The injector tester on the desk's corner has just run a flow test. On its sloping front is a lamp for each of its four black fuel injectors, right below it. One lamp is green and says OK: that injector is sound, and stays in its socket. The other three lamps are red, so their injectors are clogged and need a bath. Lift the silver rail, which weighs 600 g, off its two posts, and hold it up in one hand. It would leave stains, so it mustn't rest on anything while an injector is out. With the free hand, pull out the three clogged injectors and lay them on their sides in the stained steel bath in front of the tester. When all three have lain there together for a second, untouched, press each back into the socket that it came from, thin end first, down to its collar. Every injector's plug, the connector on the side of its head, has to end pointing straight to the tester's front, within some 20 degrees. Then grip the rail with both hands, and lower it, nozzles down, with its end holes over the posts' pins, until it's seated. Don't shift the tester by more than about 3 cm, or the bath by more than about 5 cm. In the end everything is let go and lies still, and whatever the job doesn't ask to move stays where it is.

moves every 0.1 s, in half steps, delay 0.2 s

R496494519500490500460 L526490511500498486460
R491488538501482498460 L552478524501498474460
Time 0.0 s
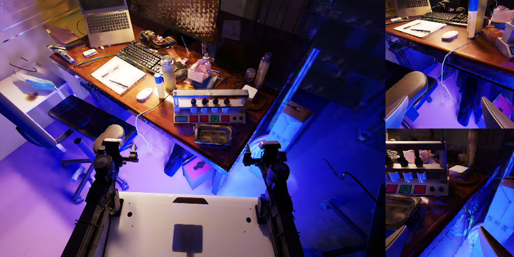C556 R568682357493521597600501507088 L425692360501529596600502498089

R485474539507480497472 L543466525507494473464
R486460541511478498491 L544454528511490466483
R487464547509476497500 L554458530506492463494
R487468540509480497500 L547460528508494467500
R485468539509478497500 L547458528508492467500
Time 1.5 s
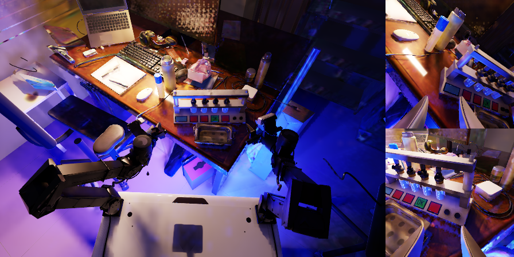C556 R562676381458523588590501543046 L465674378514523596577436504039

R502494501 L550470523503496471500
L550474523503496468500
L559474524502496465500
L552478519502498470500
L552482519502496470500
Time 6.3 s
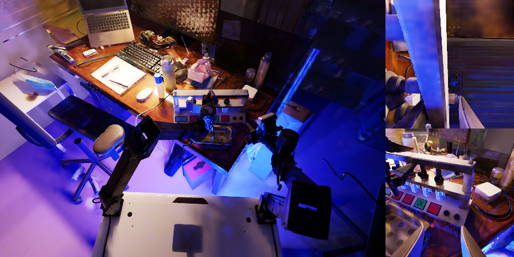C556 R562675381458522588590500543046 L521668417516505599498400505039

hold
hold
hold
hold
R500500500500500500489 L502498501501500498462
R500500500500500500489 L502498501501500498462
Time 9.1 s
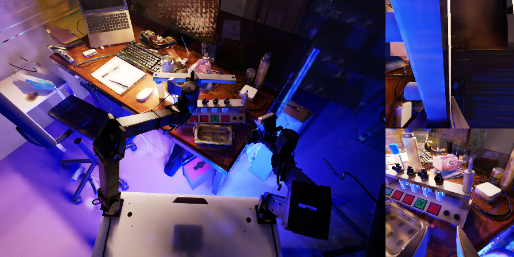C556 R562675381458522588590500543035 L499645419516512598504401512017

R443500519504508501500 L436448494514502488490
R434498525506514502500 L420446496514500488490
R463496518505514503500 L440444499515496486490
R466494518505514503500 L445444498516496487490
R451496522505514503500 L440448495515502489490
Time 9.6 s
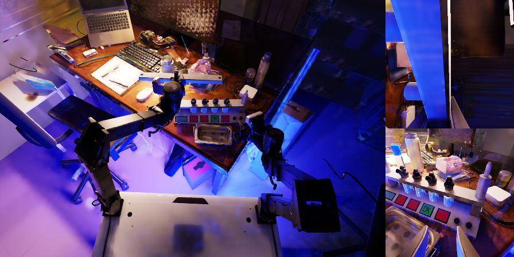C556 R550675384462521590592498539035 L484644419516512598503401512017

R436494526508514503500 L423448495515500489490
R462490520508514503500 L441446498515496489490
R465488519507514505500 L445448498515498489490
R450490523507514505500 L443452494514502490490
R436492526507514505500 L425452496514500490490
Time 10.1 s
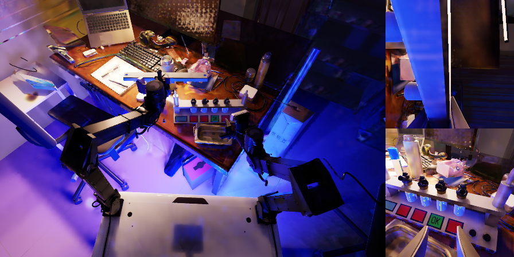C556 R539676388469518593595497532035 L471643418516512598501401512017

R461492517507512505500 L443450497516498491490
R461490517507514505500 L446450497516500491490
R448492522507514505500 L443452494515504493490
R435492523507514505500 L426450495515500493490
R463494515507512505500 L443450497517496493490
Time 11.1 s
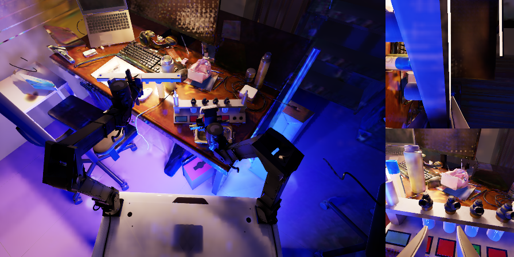C556 R510675398484510598599496517035 L440642417516513598498401513017

R468502524505512503500 L505452496517504497490
R467506523503510502500 L508452496517504497490
R473504518503508502500 L500452497518500498490
R488498511503506502500 L497450498518500498490
R498504510 L498448499519500497490
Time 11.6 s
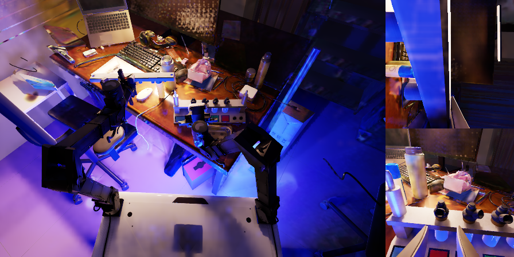C556 R502676403490508599599497510035 L438642417516514598498401514017

R501504516 L498456499517500497490
R501506516502504501500 L498468499511500498490
R501504516 L498480499507500500490
R502504514 L500490500
R502504514502504501500 L500496500
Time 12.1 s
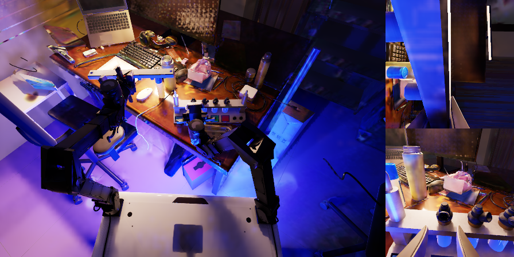C556 R501678406492508599600497508035 L438637417517506598497400507017

R501504513
R501502508
R502498504
R502496501
R503496500
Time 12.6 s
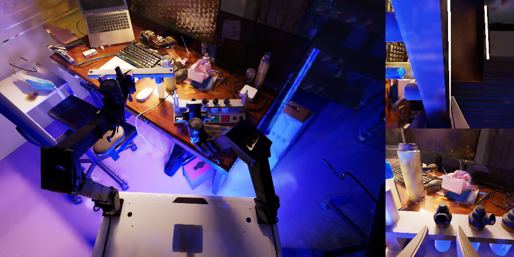C556 R501679408494508600600497507035 L438636417517505598497400506017

hold
hold
hold
hold
hold
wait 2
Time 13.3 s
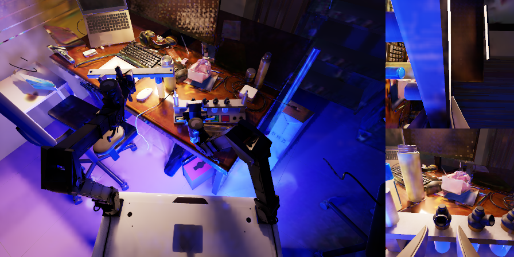C556 R501679408494507600600497506035 L438636417517505598497400506017

R497502515499502502500
R495504525498504503500
R493510527495504504500
R497512515
R499510512
R500508514500502500500
R497506515
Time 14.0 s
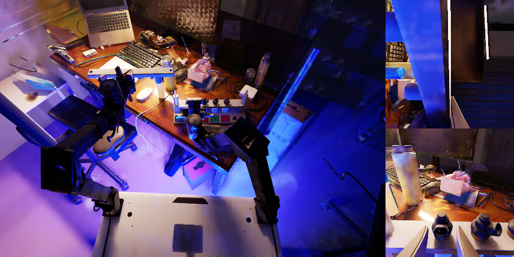C556 R501679413497508600600499504035 L438636417517505598497400506017

R499504516
R497502518500502500500
R494506515
R497508508
R498506503
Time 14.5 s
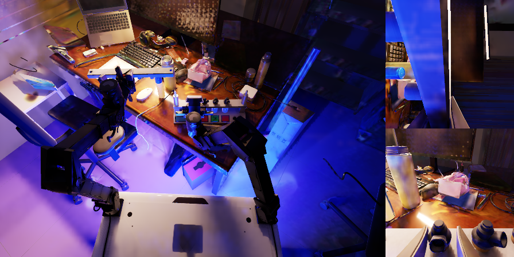C556 R501680416498507600600500502035 L438636417517505598497400506017

R497504500
R497504500
R497504500
R497504500
R497504500
R497502500
hold
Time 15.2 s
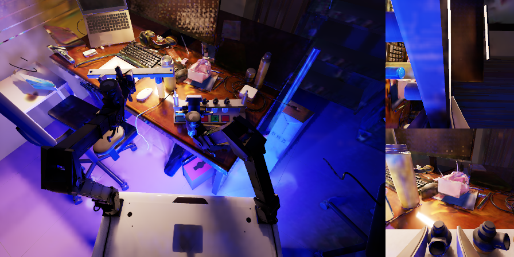C556 R501680416499508600600499502035 L438636417517505598497400506017

hold
R497502500499500502464
R499500502499500502464
R504502501500502500473
R503502500500502500473
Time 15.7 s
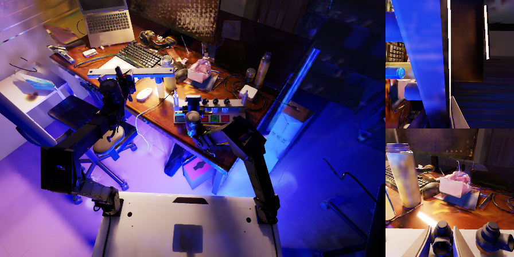C556 R501680417497508600600499503027 L438636417517505598497400506017

R503500500500502500473
R504484501504502505490
R503470502510502510490
R502456504515502513490
R502440504519500518490
R500426500505500506490
R498416499491498492490
R510428485481498492490
R524462473473500496490
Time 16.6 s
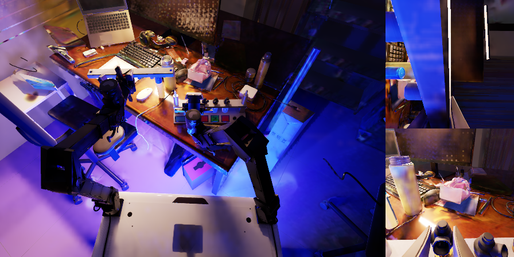C556 R502667417498507600600501502027 L438636417517505598497400506017

R533498460466500500490
R540516453461500504490
R543526449458500505490
R542528446458500507490
R542528446458500507490
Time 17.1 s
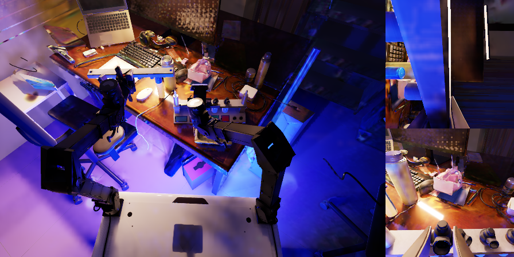C556 R510667407500535594600501500027 L438636417517505598497400506017

R542528446459500506490
R542526446459500506490
R539522447458500507490
R534526451458500507490
R530532453459500506490
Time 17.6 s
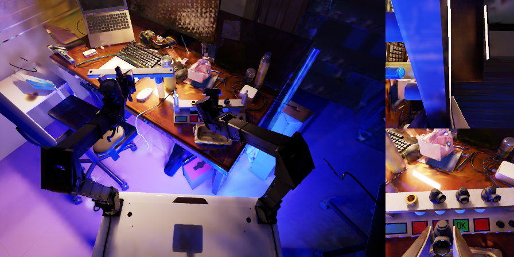C556 R520673397499561579600504497027 L438636417517505598497400506017

R520542458459500506490
R513544463458500507490
R505548472461500507490
R502546477465500505490
R498538482473500503490
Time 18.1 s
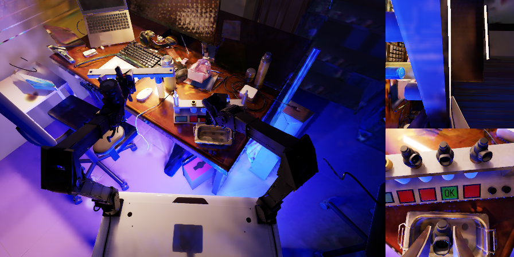C556 R526684388498583556600507494027 L438636417517505598497400506017

R496520488485500504490
R494516491488500504490
R495516494488500504490
R497518491486500502490
R499514492486500502490
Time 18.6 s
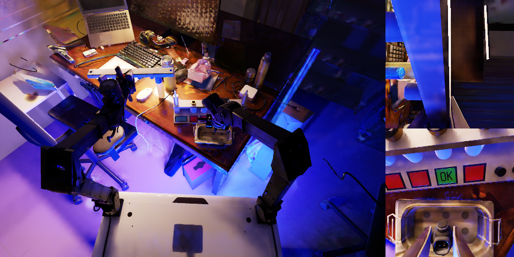C556 R526691386497590543599507492027 L438636417517505598497400506017

R496514492488500504490
R496514492488500504490
R497514491489500502490
R497508493493500503490
R498504496
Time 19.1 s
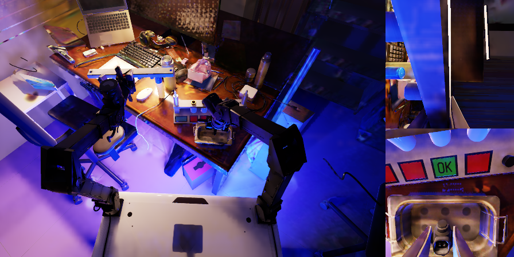C556 R526695385496594535599507490027 L438636417517505598497400506017

hold
R497500498
R497500498
R497500498
hold
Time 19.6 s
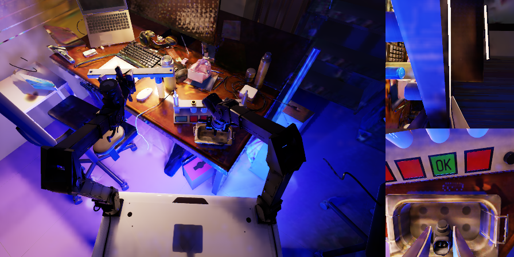C556 R526695384496594534599508490027 L438636417517505598497400506017

hold
hold
hold
R498516503497492493490
R497532508494484488490
R500540507492486487490
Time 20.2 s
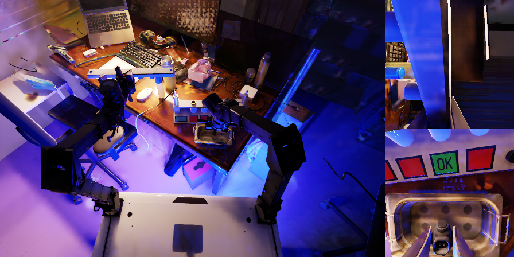C556 R526696384496594533599508491027 L438636417517505598497400506017

R501534506494492491490
R502526504495496494490
R502514504
R502510501
R500512503500500497490
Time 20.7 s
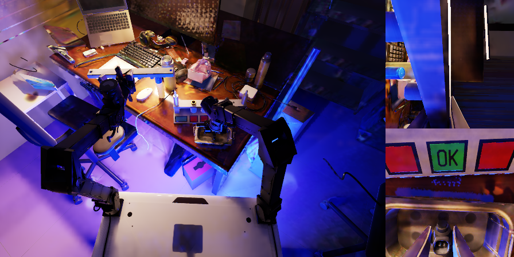C556 R525704385500596526600501497027 L438636417517505598497400506017

R502516501
R502516501498500496490
R502514501
R503516502498500496490
R503508502
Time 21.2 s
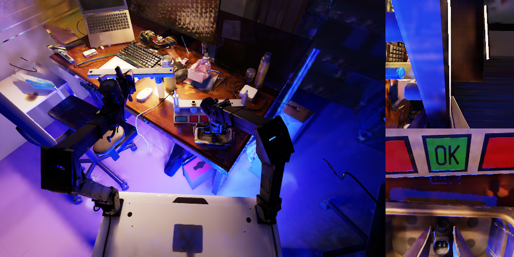C556 R525707385501597525600500497027 L438636417517505598497400506017

R503508502
R503508502
R500508503
R500508503
R503506502
R503506502
R502506501
R500506503
R500506503
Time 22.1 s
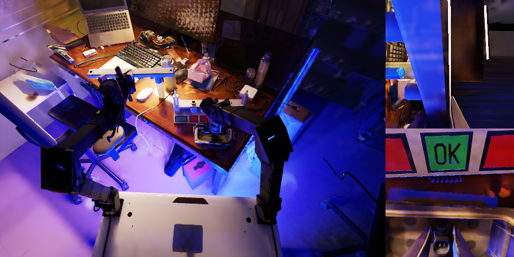C556 R525707385501597524600499497027 L438636417517505598497400506017

R500506503
R500506503
R500506503
R500502500500500500514
R500500497500498500508
R500500497498498499505
R501494498
R501476496503500502500
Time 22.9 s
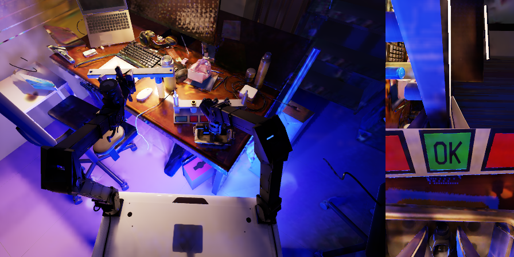C556 R525709385502597524600499498035 L438636417517505598497400506017

R501460491507498505500
R502450490510498507500
R501450488510498507500
R498438489514498507500
R495424489520496509500
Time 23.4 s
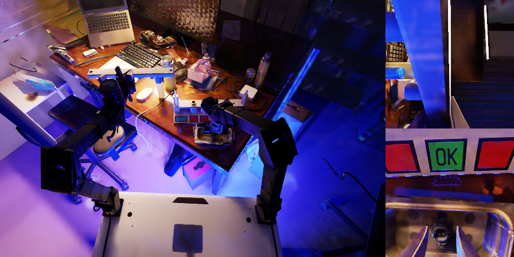C556 R526702384499596529600502498035 L438636417517505598497400506017

R492422501530494506500
R488432511536494501500
R487440518541492497500
R488442521543492498500
R489448526543492501500
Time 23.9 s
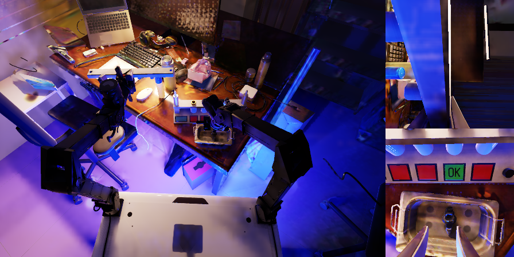C556 R523687385494586550600505503035 L438636417517505598497400506017

R489454526543492501500
R489462529545492502500
R489464529545492505500
R490466532545492505500
R488466531545490505500
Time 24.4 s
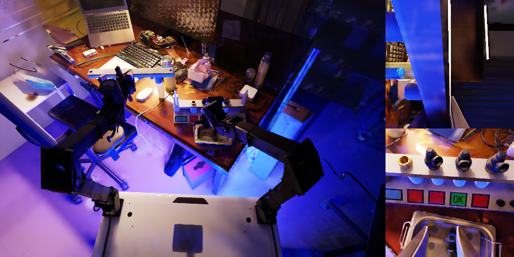C556 R521680391490566575599502511035 L438636417517505598497400506017

R488468531547490506500
R490468532546490508500
R490468532546490508500
R490472532546488508500
R486476534546488508500
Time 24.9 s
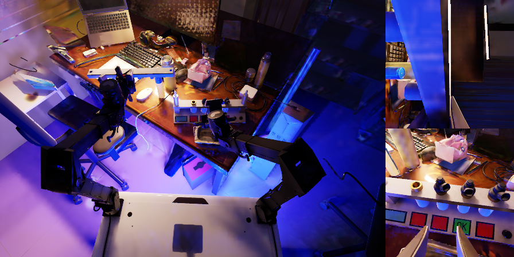C556 R519678398482535592598500519035 L438636417517505598497400506017

R485478536546488508500
R487476522533490506500
R489478516521494505500
R489486516512496504500
R490496518508496503500
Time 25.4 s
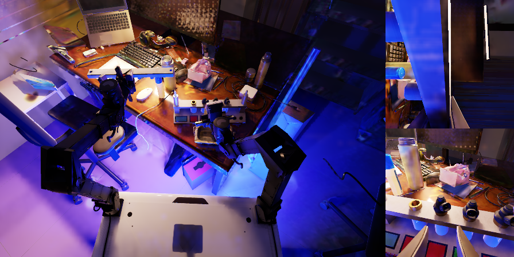C556 R518677404477513596597498524035 L438636417517505598497400506017

R491494513506496502500
R492494511506498502500
R492494511506498502500
R494494513506498502500
R494492513506498502500
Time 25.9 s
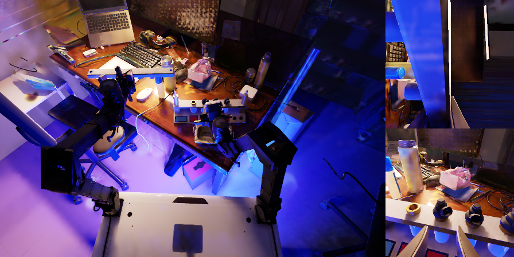C556 R517680407477511597597497524035 L438636417517505598497400506017

R493488507505496503500
R493486503505496503500
R494484501
R494486501
R494486501
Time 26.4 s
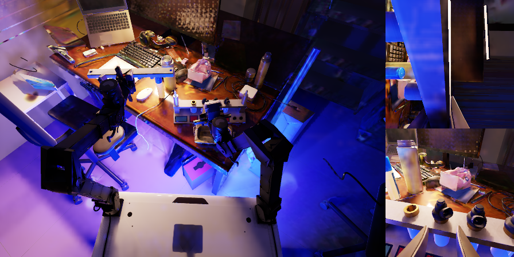C556 R516680408476510597597498524035 L438636417517505598497400506017

R494488501
R496488499
R498492499
R500494500
R500496500
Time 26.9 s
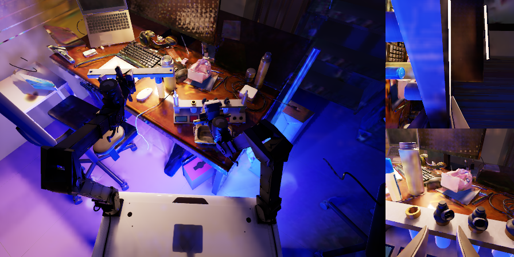C556 R516679408475509596597498525035 L438636417517505598497400506017

hold
hold
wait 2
R497504515500502500505
R493506527502502501505
R494512530
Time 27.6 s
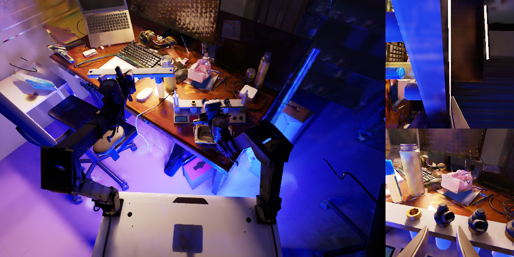C556 R516678409475508597597498525037 L438636417517505598497400506017

R497512518497502500500
R495508514
R497510515
R499514516
R497514515498502499500
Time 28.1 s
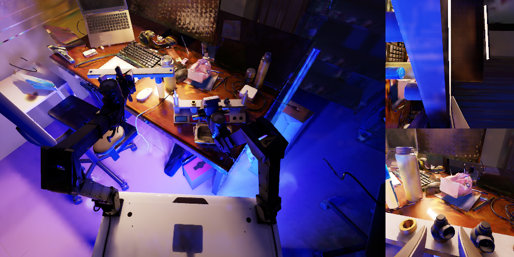C556 R514678414476507597597499524039 L438636417517505598497400506017

R497512515
R499510516
R499508512
R499512504
R500510500
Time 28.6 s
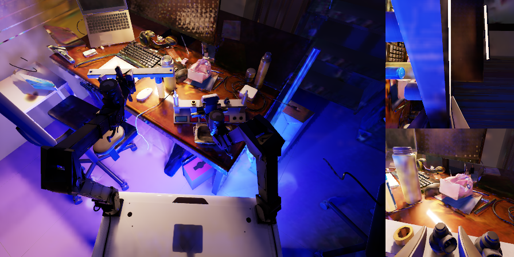C556 R514679417477506597597499523039 L438636417517505598497400506017

R502510501
R502510501
R500508500
R500504500
hold
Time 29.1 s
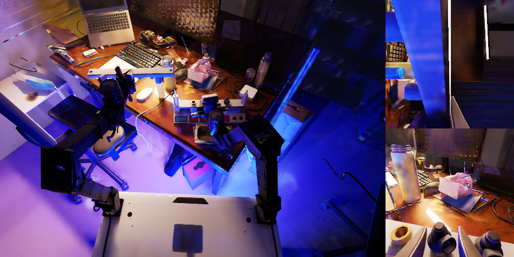C556 R514680417477507597597499523039 L438636417517505598497400506017

hold
R500502500498502499460
R500502500498502499460
R504502501500502500469
R503500502500502500469
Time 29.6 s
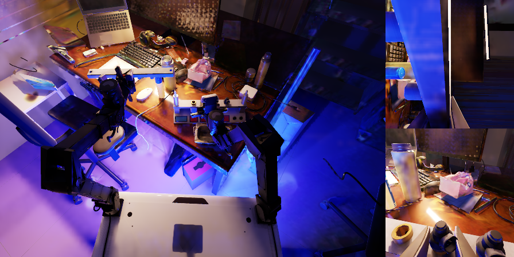C556 R513680417477508597597498523031 L438636417517505598497400506017

R502500501500502500469
R503502500500516500490
R504504498499532502490
R510502500499542502490
R509502501499542502490
R510502500499542502490
R508502499499542502490
